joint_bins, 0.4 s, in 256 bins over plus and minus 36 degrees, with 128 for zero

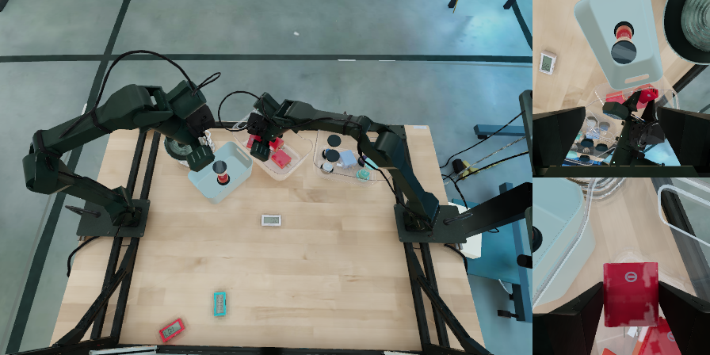R joints -28 138 115 -36 -8 -13, 272 59 64, 13 52 -85, 97 -25 0, 48. L joints 28 79 85 -71 1 0, 137 188 256, 17 -38 -91, 89 45 -2, 73. Camera -264 23 935, 41 0 -91, 2 -100 1

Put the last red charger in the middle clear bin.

128 130 134 122 128 128 203 128 128 128 128 128 128 236
